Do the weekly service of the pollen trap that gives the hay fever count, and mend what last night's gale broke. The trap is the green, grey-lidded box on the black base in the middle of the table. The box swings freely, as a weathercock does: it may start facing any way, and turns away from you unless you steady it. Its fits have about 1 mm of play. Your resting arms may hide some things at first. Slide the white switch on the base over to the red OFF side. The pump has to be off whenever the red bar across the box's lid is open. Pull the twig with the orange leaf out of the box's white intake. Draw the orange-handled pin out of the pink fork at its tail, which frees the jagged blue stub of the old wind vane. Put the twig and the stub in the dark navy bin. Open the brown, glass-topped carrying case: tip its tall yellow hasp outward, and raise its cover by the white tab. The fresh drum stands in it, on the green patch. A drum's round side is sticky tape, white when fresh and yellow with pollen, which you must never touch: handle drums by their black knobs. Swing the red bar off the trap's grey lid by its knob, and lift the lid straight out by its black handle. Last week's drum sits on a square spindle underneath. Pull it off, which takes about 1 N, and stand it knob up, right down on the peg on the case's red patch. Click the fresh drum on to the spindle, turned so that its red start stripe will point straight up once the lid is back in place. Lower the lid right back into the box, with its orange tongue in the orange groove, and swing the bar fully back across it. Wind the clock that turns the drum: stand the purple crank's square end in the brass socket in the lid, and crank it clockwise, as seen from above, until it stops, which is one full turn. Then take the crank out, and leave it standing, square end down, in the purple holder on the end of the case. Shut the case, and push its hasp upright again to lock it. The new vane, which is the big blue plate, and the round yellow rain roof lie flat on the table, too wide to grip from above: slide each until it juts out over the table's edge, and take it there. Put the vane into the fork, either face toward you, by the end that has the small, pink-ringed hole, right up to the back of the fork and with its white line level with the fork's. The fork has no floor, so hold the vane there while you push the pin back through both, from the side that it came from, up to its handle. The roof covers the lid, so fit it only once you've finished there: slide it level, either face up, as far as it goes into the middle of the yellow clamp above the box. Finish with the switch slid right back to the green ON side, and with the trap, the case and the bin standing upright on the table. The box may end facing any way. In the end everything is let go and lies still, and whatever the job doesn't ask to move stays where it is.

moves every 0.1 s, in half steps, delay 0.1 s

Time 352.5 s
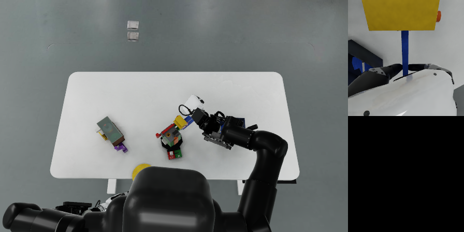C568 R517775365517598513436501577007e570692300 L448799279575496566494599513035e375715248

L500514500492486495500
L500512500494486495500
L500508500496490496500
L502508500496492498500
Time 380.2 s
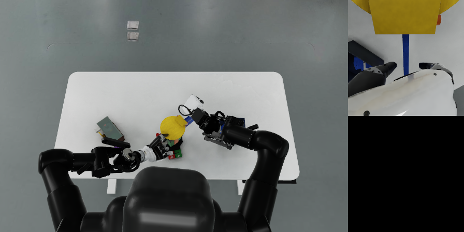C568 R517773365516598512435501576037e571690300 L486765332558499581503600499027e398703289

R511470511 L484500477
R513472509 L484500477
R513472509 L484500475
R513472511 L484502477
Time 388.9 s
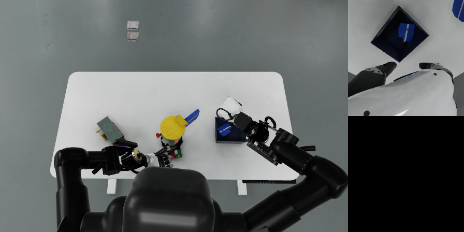C568 R552751350516598513436500577037e599675273 L494787324577513563492599490072e408709292

L506500503
L506500503
L506500503
L504500502
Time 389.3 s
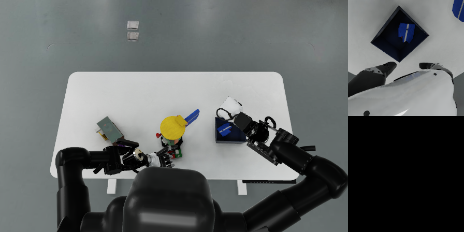C568 R552751350516598513436500577037e599675273 L495787324577513563492599490072e409709293

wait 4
L502500502
L504500502
hold
hold
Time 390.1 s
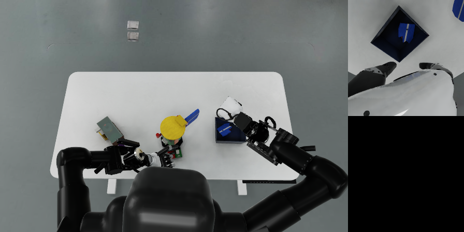C568 R552751350516598513436500577037e599675273 L495787325576513563492599489072e410709293

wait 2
L490496497
L479494492
L469494491
L469498491
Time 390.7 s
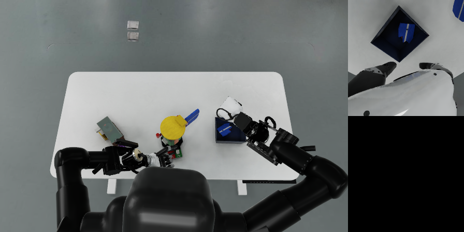C568 R552751350516598513436500577037e599675273 L494786323577513563492599489072e408708292

L471496488
L471492484
L470492482
L471492484
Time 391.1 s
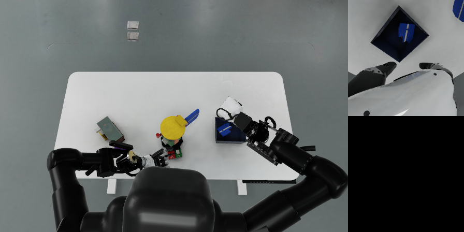C568 R552751350516598513436500577037e599675273 L489784321577512563492599490072e403706291

L473492484
L475494488
L475494488500500500496
L475492484
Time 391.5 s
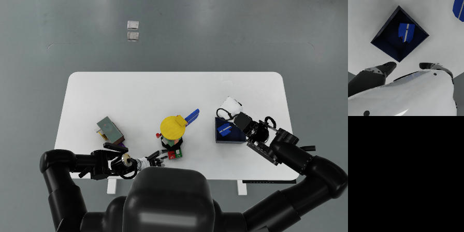C568 R552751350516598513436500577037e599675273 L485782318577512563493599490072e399704289

L472492482
L473492484
L473492484
L473490484
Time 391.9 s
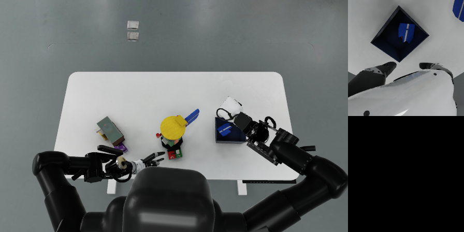C568 R552751350516598513436500577037e599675273 L480780314577512563493599490072e394702287

L473490484
L473490484
L473490484
L473490484
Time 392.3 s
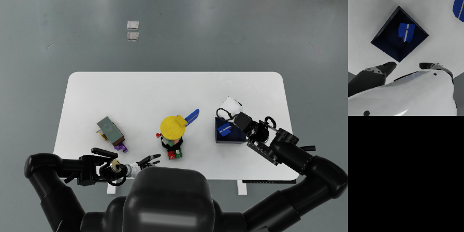C568 R552751350516598513436500577038e599675273 L476778311577512563493599490072e390699284

L473490484
L475490484
L475490486500500502493
L475490484500500500493
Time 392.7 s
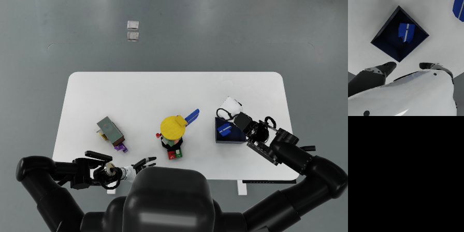C568 R552751350516598513436500577038e599675273 L472776308577512563492599490071e386696281

L473490484
L473492484
L477492486
L479492486
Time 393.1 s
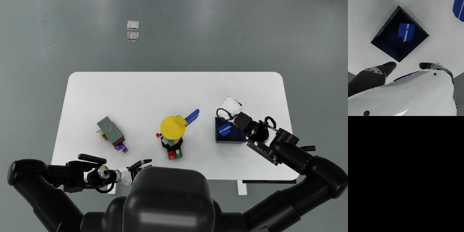C568 R552751350516598513436500577038e599675273 L467774305577512563493599490067e383693278

L481492488
L483494489
L485494491
L485494491
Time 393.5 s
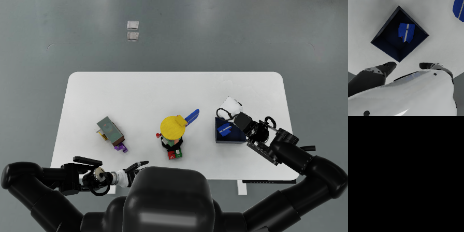C568 R552751350516598513436500577038e599675273 L464772302577512563493599490067e380691276

L487496491
L487496491
L489496491
L489496493
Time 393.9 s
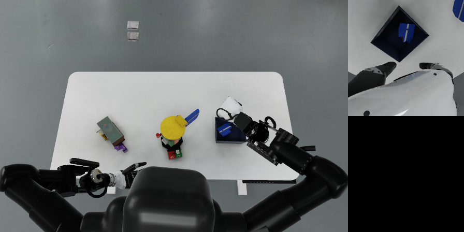C568 R552751350516598513436500577038e599675273 L462771301577512563493599490067e379689274

L489498493
L489498493
L491498493
L494498495
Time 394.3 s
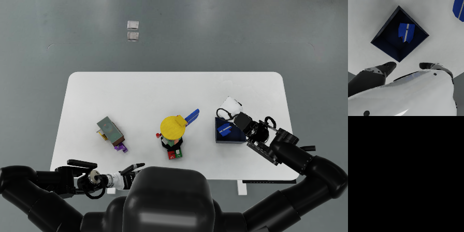C568 R552751350516598513436500577038e599675273 L461770300577512563493599490067e378688272

L494498495
L494498495
L494498495
L494498495
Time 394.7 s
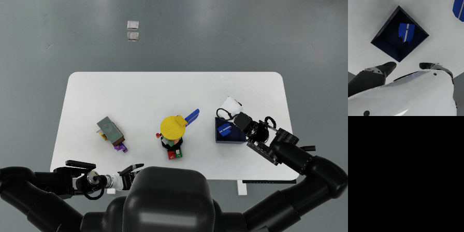C568 R552751350516598513436500577038e599675273 L460770299577512563493599490067e377688271

L494498495
L494498495
L492498495
L492498495
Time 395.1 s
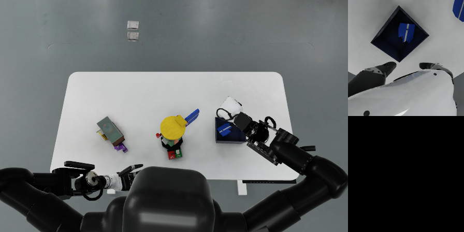C568 R552751350516598513436500577038e599675273 L459769299577512563493599490066e376687270

L494498495
L496500494
L496500496
L498502496
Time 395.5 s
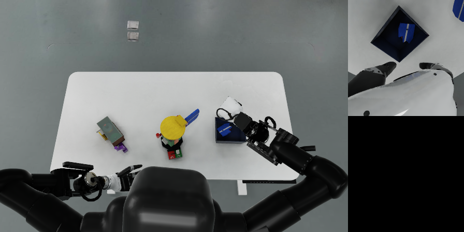C568 R552751350516598513436500577038e599675273 L458769298577512563493599490066e376686270

L498502496
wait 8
L497498512505506508500
L494496525509514513500
L495492535511516515500
L498492526509510511500
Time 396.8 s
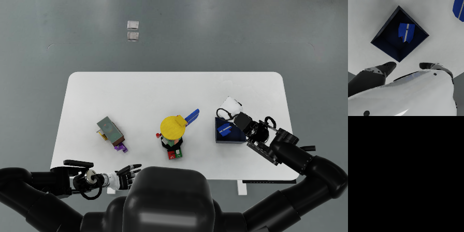C568 R552751350516598513436500577038e599675273 L457769300580515558486599493066e377685270

L498492524509510511500
L494494527509514513500
L493494535511516515500
L496496526509510511500
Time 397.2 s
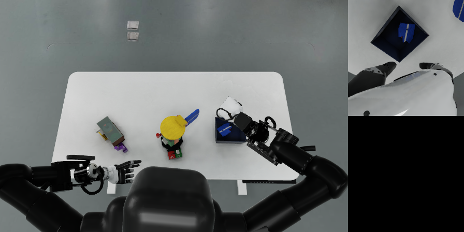C568 R552751350516598513436500577038e599675273 L456768304583520552477597500066e378682272

L496496524509510509500
L490496525509514513500
L489496533511516515500
L494496527509512511500
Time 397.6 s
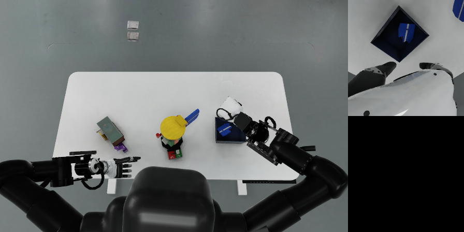C568 R552751350516598513436500577038e599675273 L454768309586524545469595508066e380679275

L492496525509510511500
L486498525509512513500
L484498529511514513500
L488498527509512511500
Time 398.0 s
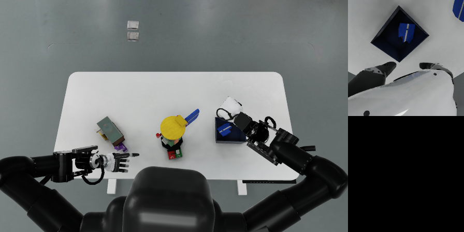C568 R552751350516598513436500577038e599675273 L451768313587530539461591517066e382677277

L488498525507510511506e517480515
L484500525509512511506e517480515
L489496531511514511500
L484498529509512513500
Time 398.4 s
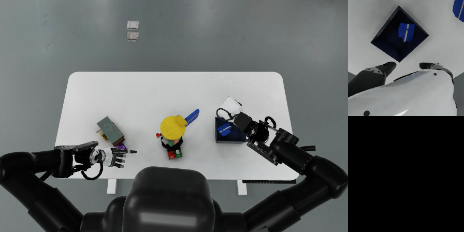C568 R552751350516598513436500577038e599675273 L448769317587535533456586525066e384674279

L492498519507508507500
L491498517506508505500
L484502519507510509500
L480502526509510511500
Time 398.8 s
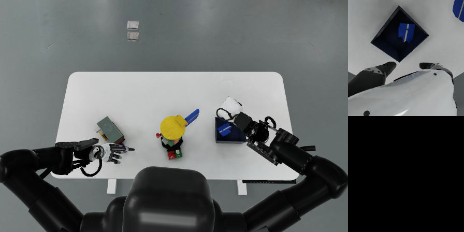C568 R552751350516598513436500577038e599675273 L445769320587540529452582532066e386673280

L480502526509510509500
L484502521507510509500
L484502519507508509507
L482502520507510509507
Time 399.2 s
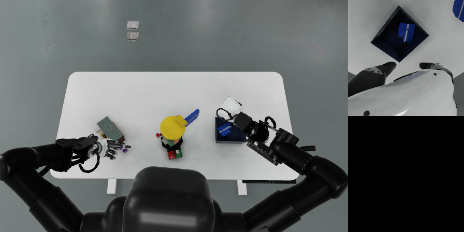C568 R552751350516598513436500577038e599675273 L441770324586545524449576539067e387672281

L478504520507510509500
L480504522507508509500
L480504522507508509500
L487502517504508506500
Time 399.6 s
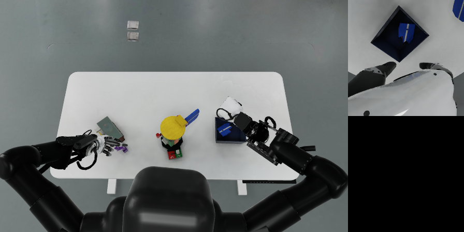C568 R552751350516598513436500577038e599675273 L436772328584550521447571546070e388671282

L485502515504508506500
L479504518507508507500
L478504520507508507500
L480506520507508507500
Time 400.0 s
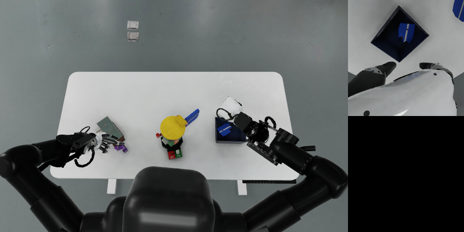C568 R552751350516598513436500577038e599675273 L432773330583553517446567551070e389671282

L480506520507508509500
L479506518505508508500
L479506518505508508500
L477508518507508507500
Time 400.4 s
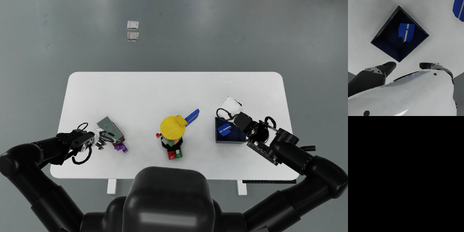C568 R552751350516598513436500577038e599675273 L428774334580558514446562557070e389672283

L479508516507508507500
L477508514505508508500
L477508516505508508500
L477508516507506507500
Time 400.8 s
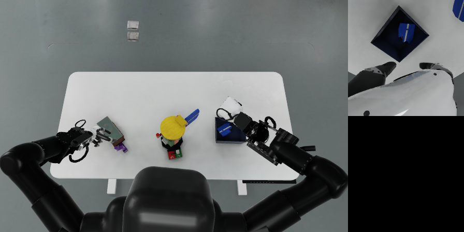C568 R552751350516598513436500577038e599675273 L423776336578562512446556563070e390672284

L485506511504506506500
L485506511502506506500
L483506513504506506500
L483506513504504506500
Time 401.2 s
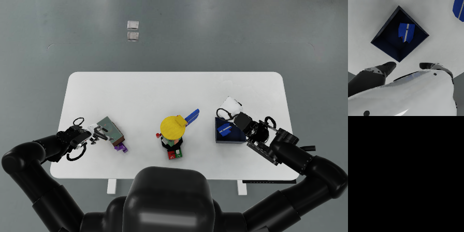C568 R552751350516598513436500577038e599675273 L419777339575565510447552567070e390673285

L485506511504504504500
L487504509504506504500
L487504507502504504500
L489504509502504504500
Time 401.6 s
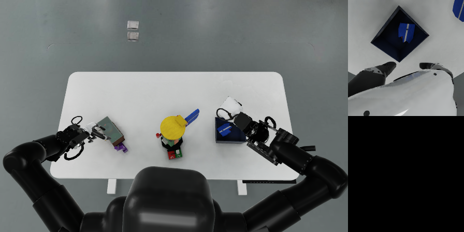C568 R552751350516598513436500577038e599675273 L416778340574567509447548570070e391674285

L491504509502504504500
L495502506
L495502506502502502500
L493502507502502504500
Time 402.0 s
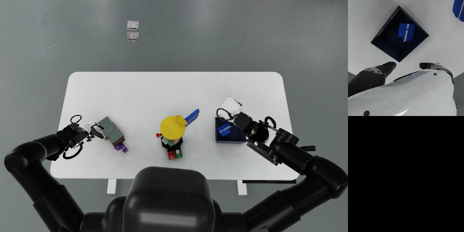C568 R552751350516598513436500577038e599675273 L414779341572568509448546571070e391675285

L493502507
L495502506502502502500
L495502506
L494502504502502502500
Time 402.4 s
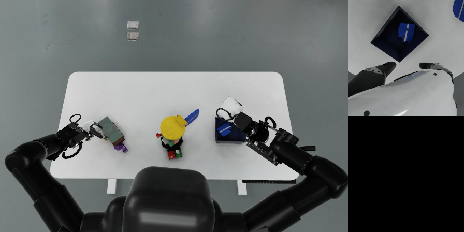C568 R552751350516598513436500577038e599675273 L412779342571570508448545572071e391675286

L494502504
L496502504502502502500
L497502506
L497502506502502502500
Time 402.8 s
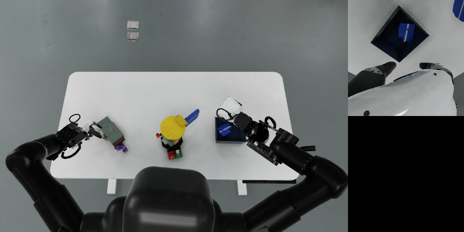C568 R552751350516598513436500577038e599675273 L411780343571570508448544574071e391675286

L496502504
L496500504500502502500
L495500506
L495500506502502502500
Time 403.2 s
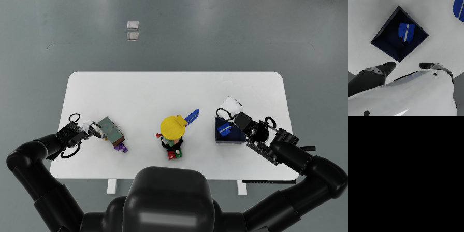C568 R552751350516598513436500577038e599675273 L410780343570571507448543574071e391676286

L497502506
L498502504
hold
hold
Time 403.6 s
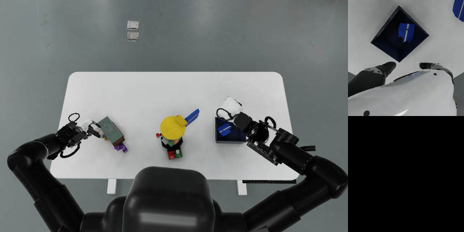C568 R552751350516598513436500577038e599675273 L409781344569572507449542575071e391676286

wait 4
L500502500
L500504500
L500506500
L500506500
L500506500
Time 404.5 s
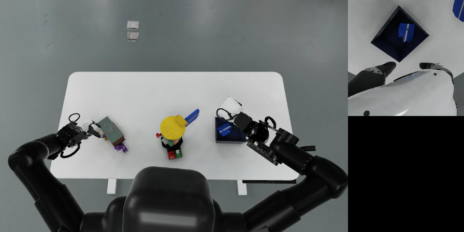C568 R552751350516598513436500577038e599675273 L409782344569572507449542575071e392677287

L500504502
L502504502
L502504500
L502506500
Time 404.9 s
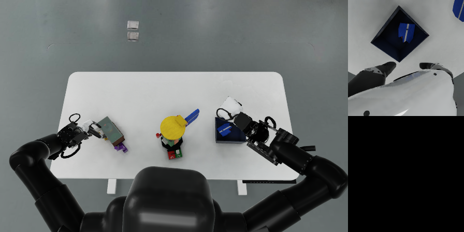C568 R552751350516598513436500577038e599675273 L409783344569572507449542575071e392678287

L500506502
L500506502
L500504500
hold
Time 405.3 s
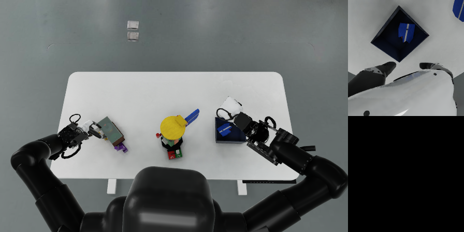C568 R552751350516598513436500577038e599675273 L409784344569572508449542575071e392679287

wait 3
L502488500
L500476498
L496468500
L494468500
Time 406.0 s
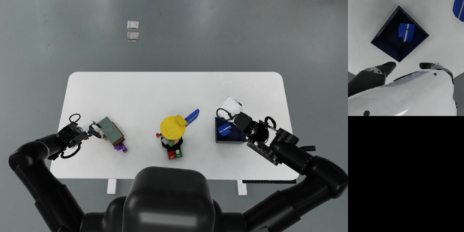C568 R552751350516598513436500577038e599675273 L410781344570571507449542575071e391677286

L494470499
L490470495
L487470493
L487470493
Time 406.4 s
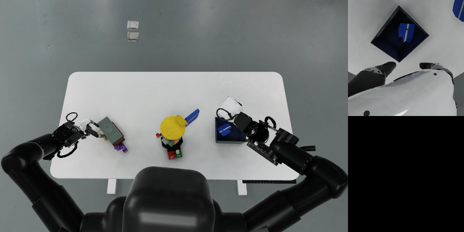C568 R552751350516598513436500577038e599675273 L408776342570571507449542575071e390672284

L487470493
L490472495
L490472495
L489472491
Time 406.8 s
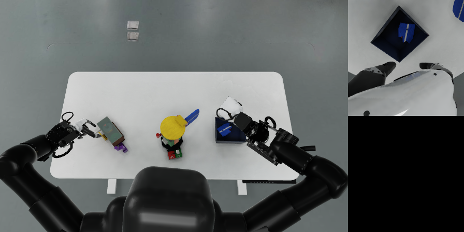C568 R552751350516598513436500577038e599675273 L407771341570571507449542575071e388668281

L487470491
L487470493
L487470493
L487470493
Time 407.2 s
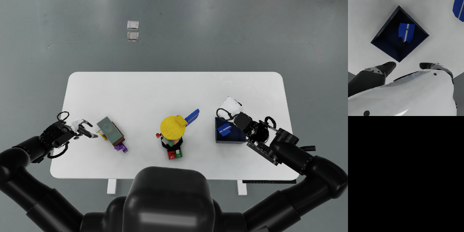C568 R552751350516598513436500577038e599675273 L404766339570571507449542575071e386665277

L492480497
L496492500
L500498498
hold
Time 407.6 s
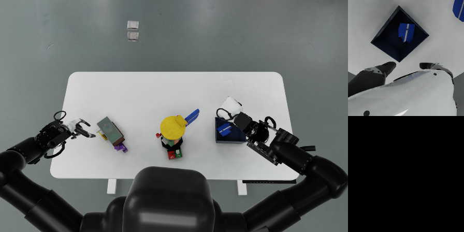C568 R552751350516598513436500577038e599675273 L403763338570571508449542575071e385663274

hold
hold
hold
hold
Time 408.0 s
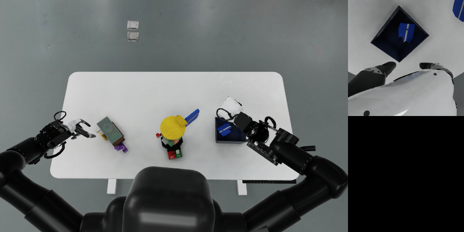C568 R552751350516598513436500577038e599675273 L403763338570571508449542575071e385663274

hold
hold
hold
hold
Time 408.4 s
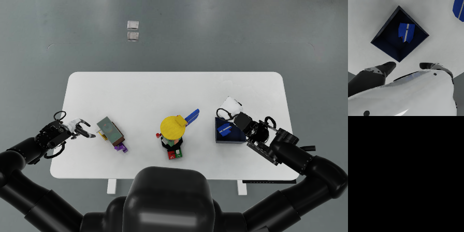C568 R552751350516598513436500577038e599675273 L403763338570571508449542575071e385663274

hold
hold
hold
hold
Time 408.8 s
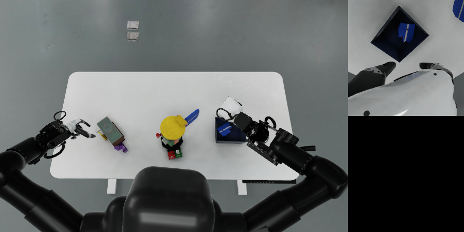C568 R552751350516598513436500577038e599675273 L403763338570571508449542575071e385663274

done
